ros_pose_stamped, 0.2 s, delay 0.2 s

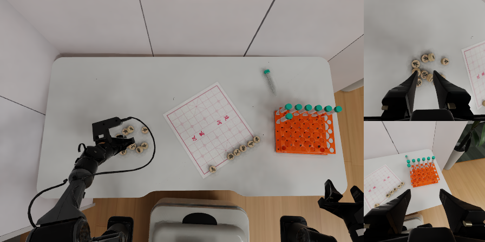R 164 -351 273, 72 -17 -67, -24 -97 -2, 67. L 330 323 68, 39 -14 -91, 20 -95 23, 35. Camera 210 92 938, 22 0 -98, -1 -100 0
right_pose: {position: {x: 0.1638, y: -0.3505, z: 0.2725}, orientation: {x: 0.907, y: -0.116, z: 0.403, w: 0.042}}
right_gripper: {position: 0.0672}
left_pose: {position: {x: 0.3295, y: 0.3227, z: 0.0679}, orientation: {x: 0.970, y: 0.122, z: 0.190, w: 0.095}}
left_gripper: {position: 0.0350}

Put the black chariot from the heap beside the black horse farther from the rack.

right_pose: {position: {x: 0.1639, y: -0.3504, z: 0.2727}, orientation: {x: 0.907, y: -0.117, z: 0.403, w: 0.041}}
right_gripper: {position: 0.0678}
left_pose: {position: {x: 0.3316, y: 0.3335, z: 0.0636}, orientation: {x: 0.966, y: 0.144, z: 0.191, w: 0.097}}
left_gripper: {position: 0.0342}
